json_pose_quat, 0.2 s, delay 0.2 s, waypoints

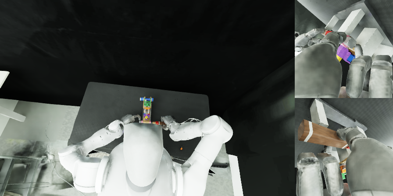R 377 -128 93, 2 24 -97, -100 3 -1, 20, tips -41 -82 194, -38 -110 194, -21 -77 97, -3 -80 91, 17 -87 79. L 370 61 91, 2 -71 -70, 100 7 -4, 28, tips -44 82 194, -42 116 194, -20 80 100, 0 82 92, 19 85 84. Camera 52 -12 1242, 43 2 -90, 10 -99 2
{"right": {"position": [0.377, -0.128, 0.093], "rotation": [0.092, -0.690, 0.713, 0.083], "gripper": 0.020, "thumb": [-0.041, -0.082, 0.194], "index": [-0.038, -0.110, 0.194], "middle": [-0.021, -0.077, 0.097], "ring": [-0.003, -0.080, 0.091], "little": [0.017, -0.087, 0.079]}, "left": {"position": [0.370, 0.061, 0.091], "rotation": [0.267, 0.625, 0.680, -0.277], "gripper": 0.028, "thumb": [-0.044, 0.082, 0.194], "index": [-0.042, 0.116, 0.194], "middle": [-0.020, 0.080, 0.100], "ring": [0.000, 0.082, 0.092], "little": [0.019, 0.085, 0.084]}}

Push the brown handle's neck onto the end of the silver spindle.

{"right": {"rotation": [0.096, -0.690, 0.713, 0.082], "gripper": 0.000, "thumb": [-0.041, -0.082, 0.195], "index": [-0.038, -0.109, 0.194]}, "left": {"position": [0.371, 0.060, 0.092], "rotation": [0.268, 0.625, 0.680, -0.273], "gripper": 0.015, "thumb": [-0.043, 0.086, 0.193], "index": [-0.040, 0.111, 0.192]}}
